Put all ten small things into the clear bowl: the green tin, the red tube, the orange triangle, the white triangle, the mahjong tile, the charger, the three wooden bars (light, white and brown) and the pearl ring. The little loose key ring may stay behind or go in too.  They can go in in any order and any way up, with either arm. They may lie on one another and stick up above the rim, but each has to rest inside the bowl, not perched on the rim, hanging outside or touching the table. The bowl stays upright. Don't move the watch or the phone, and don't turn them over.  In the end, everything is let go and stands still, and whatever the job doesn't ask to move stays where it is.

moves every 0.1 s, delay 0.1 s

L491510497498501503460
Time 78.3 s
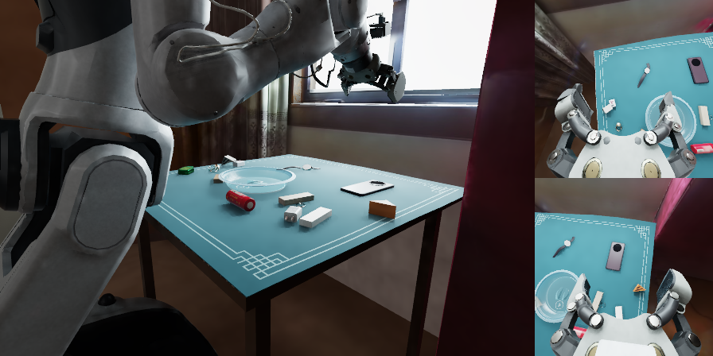C515 R560498434555558559572501431121e471494349 L483492530570556544551503414121e381490461

L483519495496502507460
L477525495495502509460
L477525495495502509470
L476526494495502509482
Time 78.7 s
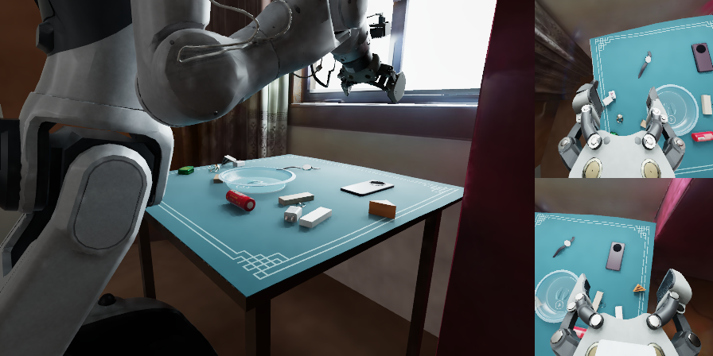C515 R560498434555558559572501431121e471494349 L477499528566565538549502413074e378489460

L476526494495502509492
L475527494495502510500
L475527494495502510500
L476526494495502509500e481494507
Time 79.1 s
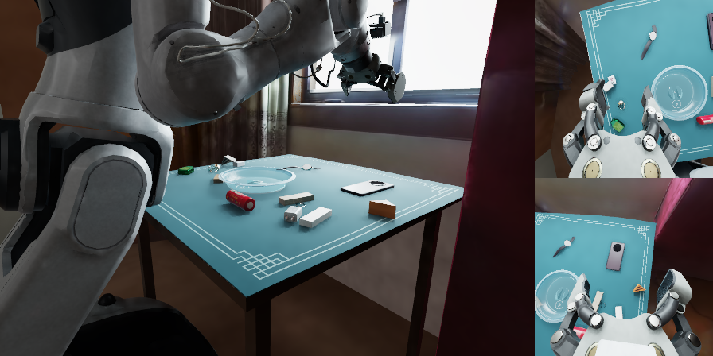C515 R560498434555558559572501431121e471494349 L468509526558575531545502411061e372488460

L476527494495502509500e480493510
L475527494495502510500
L476527493495502510500
L477527493495502510500
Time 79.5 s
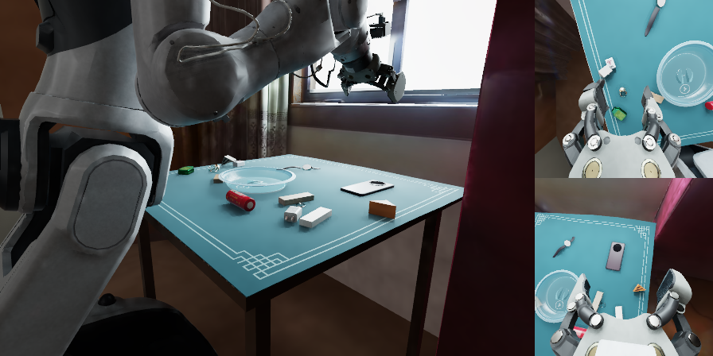C515 R560498434555558559572501431121e471494349 L458519523549584524543501410061e366485463

L476527494495502510500e484491512
L478528494495503510500e483490515
L479530495496503510500
L484532494496502510500
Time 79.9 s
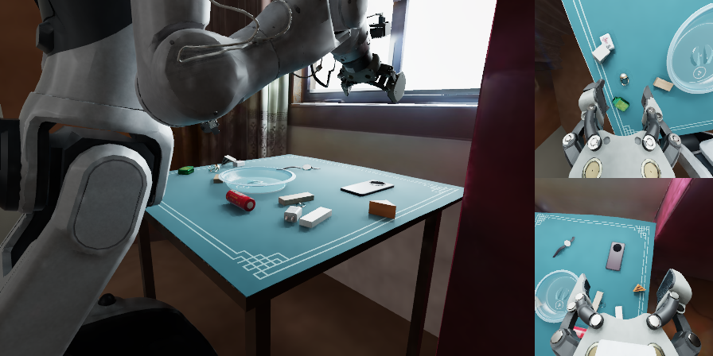C515 R560498434555558559572501431121e471494349 L450530521538591517540501408061e362483467

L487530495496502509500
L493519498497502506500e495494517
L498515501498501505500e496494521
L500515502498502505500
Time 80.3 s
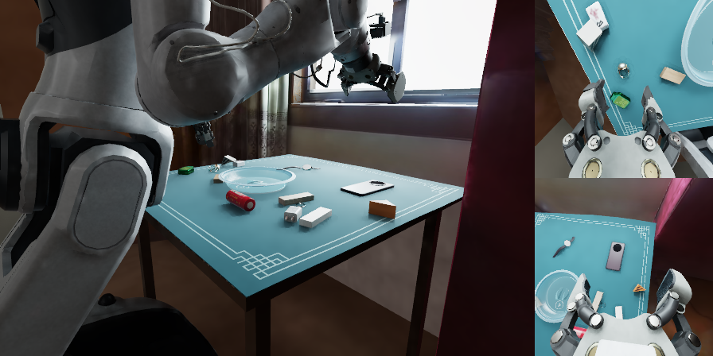C515 R560498434555558559572501431121e471494349 L445540519528595512538501407061e361482470

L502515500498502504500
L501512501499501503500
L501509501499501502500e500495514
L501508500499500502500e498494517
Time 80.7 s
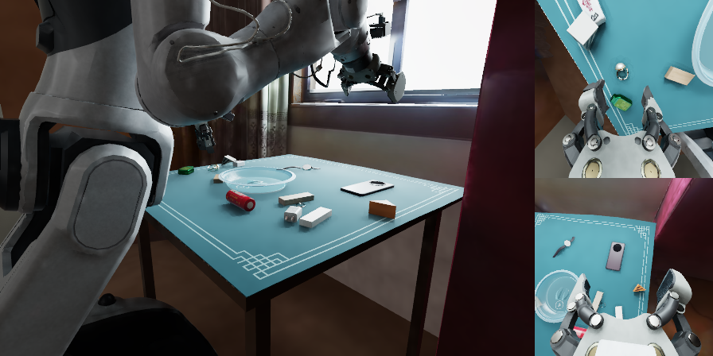C515 R560498434555558559572501431121e471494349 L446546520523597509536500407061e363482475

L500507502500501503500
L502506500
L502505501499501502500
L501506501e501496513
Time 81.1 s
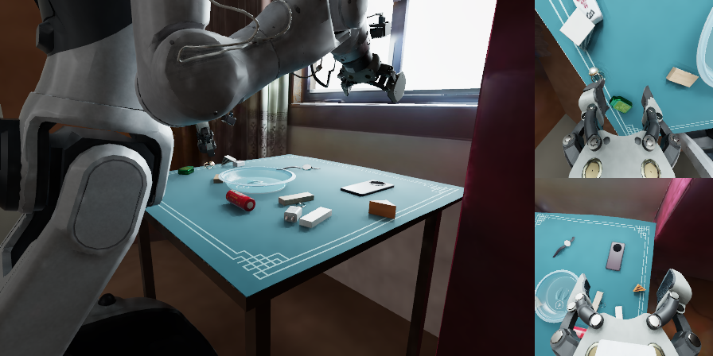C515 R560498434555558559572501431121e471494349 L446548520520598508536501407061e363480479

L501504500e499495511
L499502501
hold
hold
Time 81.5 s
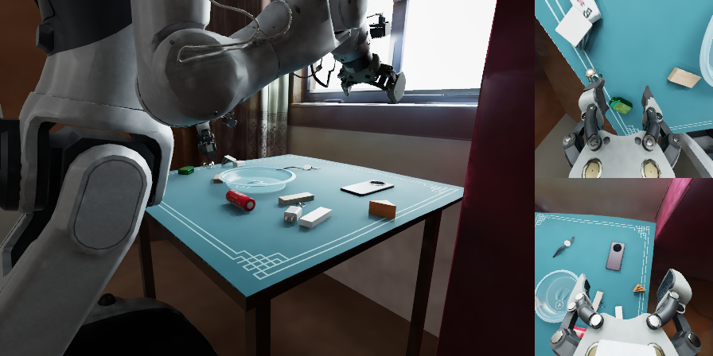C515 R560498434555558559572501431121e471494349 L446550520519598508535500406061e363479482

hold
L495496513
L489493524
L484495534
L482500533e492486519
L487514527e498490517
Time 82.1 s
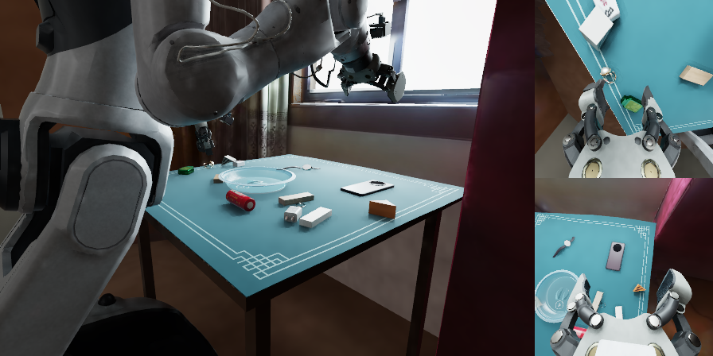C515 R560498434555558559572501431121e471494349 L442548529520598507535500406061e362477485

L492525521
L499529508
L503526503
L505519500
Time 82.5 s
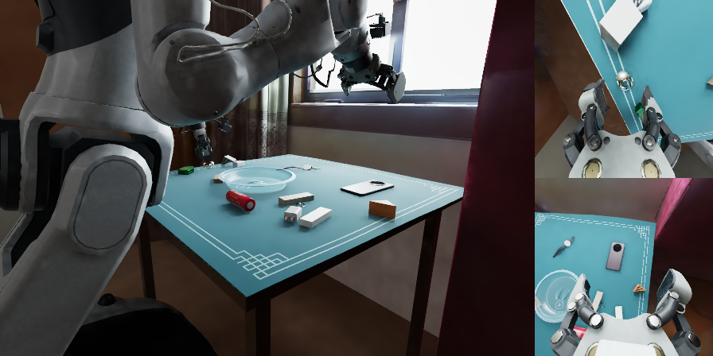C515 R560498434555558559572501431121e471494349 L440557536520598508535501406061e363476489

L503514500
L502507500500500500460
L501503499499500500460
L501500500500500500460
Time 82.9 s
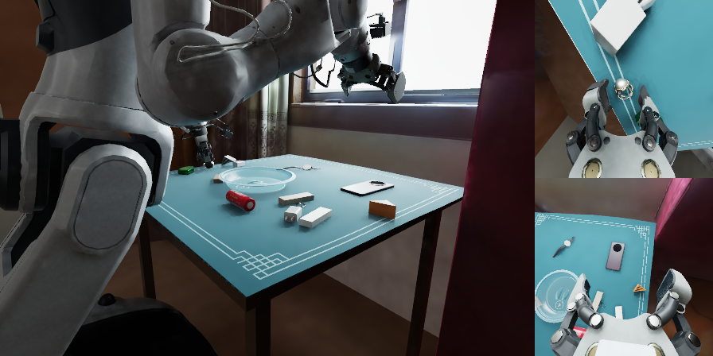C515 R560498434555558559572501431121e471494349 L441562536519598508535500407040e366477489

L501500500500500500471
L501500499500500500474
L501500499500500500474
L500500499500500500474
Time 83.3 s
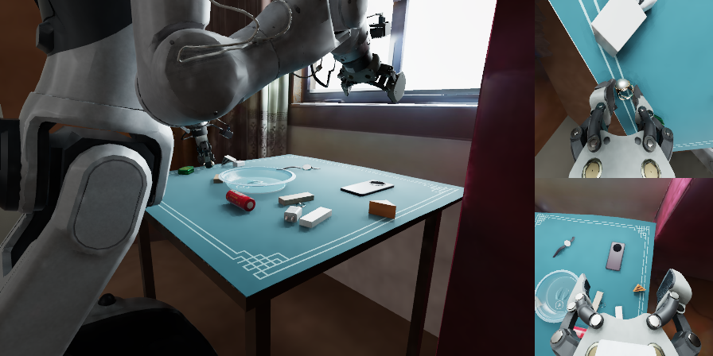C515 R560498434555558559572501431121e471494349 L441562536519598508536500407028e366477489

L500488499
L501475499
L505469492500504500490
L509470483500508500490
L507483486500506500490
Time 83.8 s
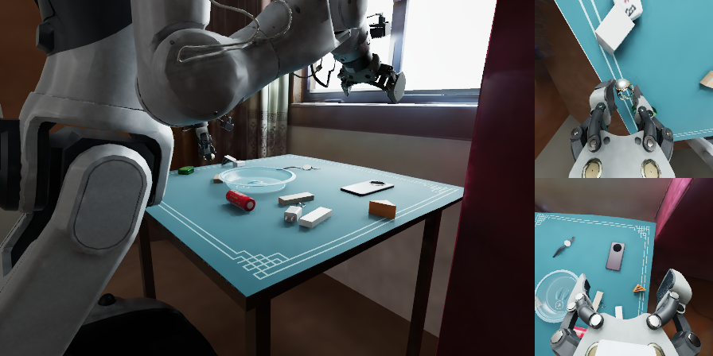C515 R560498434555558559572501431121e471494349 L442553534519598507533500405027e364476490

L502494495e496496504
L498501499e497496504
L500500500
hold
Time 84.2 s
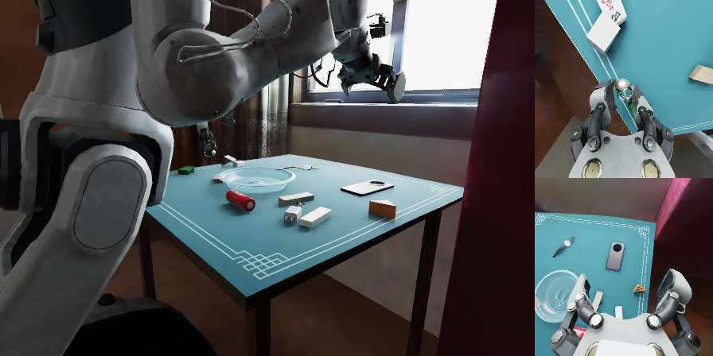C515 R560498434555558559572501431121e471494349 L443550531519598506529500404027e363474491

hold
hold
L506498489500503500490
L512496477500507500490
L516495470500509499490
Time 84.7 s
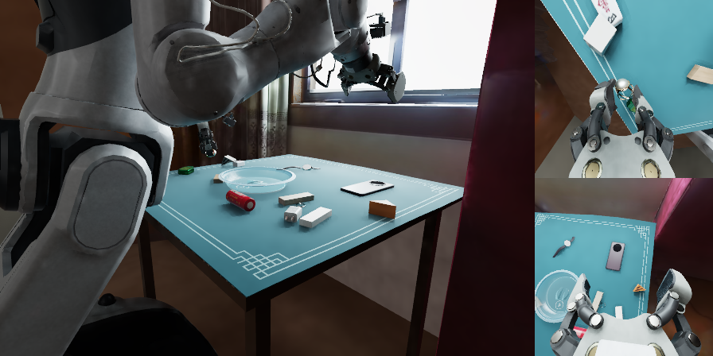C515 R560498434555558559572501431121e471494349 L445549529519598506527500404027e363475491

L516496469500510499490
L516497468500510500490e503498505
L516498468500510500490e505498507
L517497470500510500490
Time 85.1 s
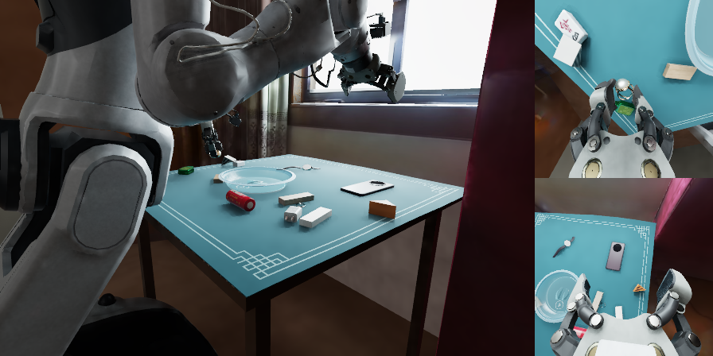C515 R560498434555558559572501431121e471494349 L451548517520598503514500401027e364475491

L517498470500509500490
L518499469500509500490
L518499469500510500490e511502505
L518499469500510499490e511501507
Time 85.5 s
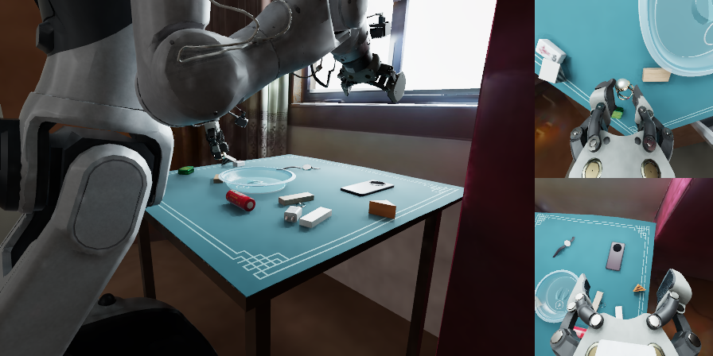C515 R560498434555558559572501431121e471494349 L457548505520598500501500400027e368477491

L517498470500510499490
L517499470500510500490
L518499469500510500490
L518500469500509500490
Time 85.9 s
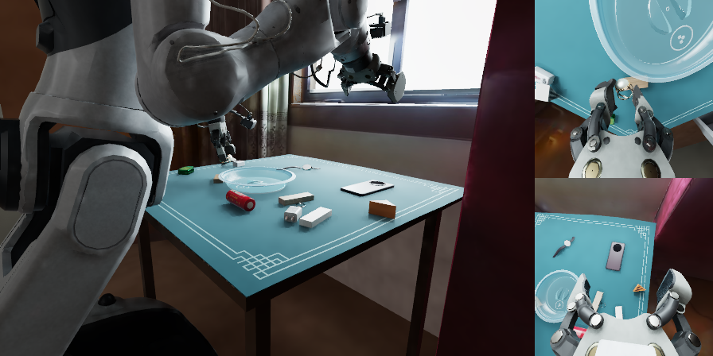C515 R560498434555558559572501431121e471494349 L464548493520598498487500401027e373478492

L517500469500509500490e517502504
L517502469499510500490e518501506
L516504471500510500490
L515511473500510499490
